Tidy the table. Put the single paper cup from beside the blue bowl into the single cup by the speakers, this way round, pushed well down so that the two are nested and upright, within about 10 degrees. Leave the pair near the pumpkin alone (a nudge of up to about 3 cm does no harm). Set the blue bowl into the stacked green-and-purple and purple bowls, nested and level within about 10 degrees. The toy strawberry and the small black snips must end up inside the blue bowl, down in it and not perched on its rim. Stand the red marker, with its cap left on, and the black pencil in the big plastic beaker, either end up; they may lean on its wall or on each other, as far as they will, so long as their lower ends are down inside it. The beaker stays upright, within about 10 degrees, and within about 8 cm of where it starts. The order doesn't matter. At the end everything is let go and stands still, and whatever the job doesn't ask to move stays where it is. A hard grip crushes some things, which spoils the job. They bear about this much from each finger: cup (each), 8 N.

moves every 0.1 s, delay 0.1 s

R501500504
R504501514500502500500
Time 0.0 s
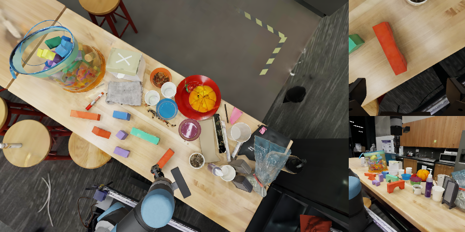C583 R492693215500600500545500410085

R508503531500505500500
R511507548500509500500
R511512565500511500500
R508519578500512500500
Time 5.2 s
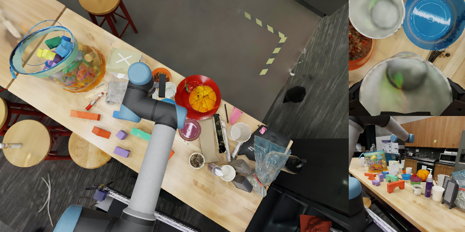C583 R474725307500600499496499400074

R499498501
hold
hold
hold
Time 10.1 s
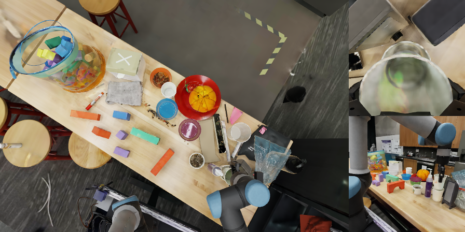C583 R567734212500600500496500400074

R500513500
R500512500
R500510500
R500508500
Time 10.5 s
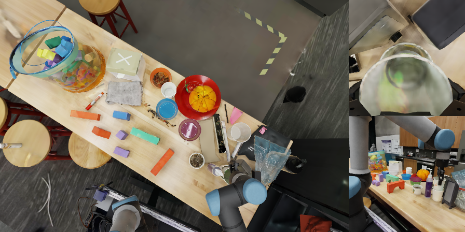C583 R567738212500600500496500400074

R500507500
R500507500
R500507500
R500506500
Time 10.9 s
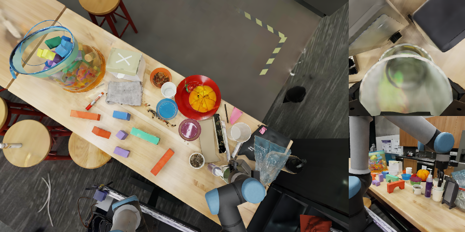C583 R567741212500600500496500400074

R500506500
R500505500
R500505500
R500504500
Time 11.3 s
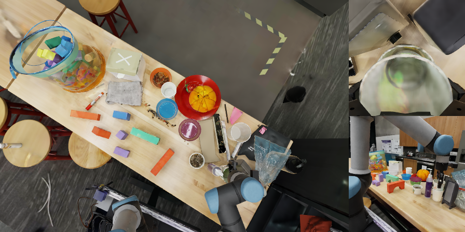C583 R567743212500600500496500400074

R500504500
R500504500
R500503500
R500503500
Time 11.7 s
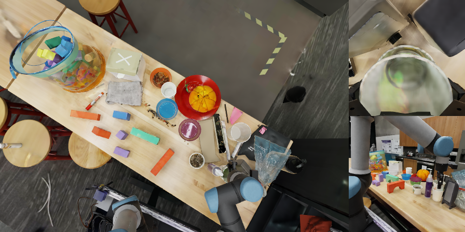C583 R567744212500600500496500400074

R500503500
R500503500
R500503500
R500503500
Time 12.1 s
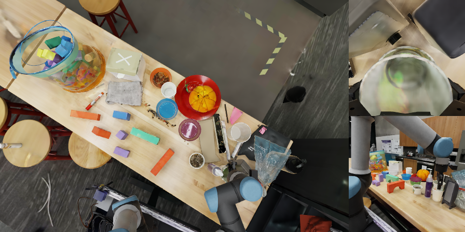C583 R567745212500600500496500400074

R500503500
R500503500
R500503500
R500503500
